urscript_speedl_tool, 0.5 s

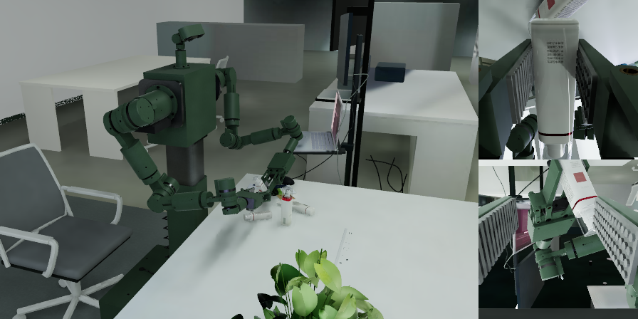R 85 753 1686, 33 21 92, -94 0 34, 55. L 111 806 1804, -47 51 -72, 75 -20 -63, 27. Camera 903, 0 34 94, 100 0 0

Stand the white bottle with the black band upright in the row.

speedl(in_tool([0.000, 0.000, 0.000, 0.00, 0.00, 0.00]), a=5) # right
rq_move(92) # right
speedl(in_tool([-0.040, 0.061, 0.082, -0.50, -0.83, -0.51]), a=5) # left
rq_move(255) # left
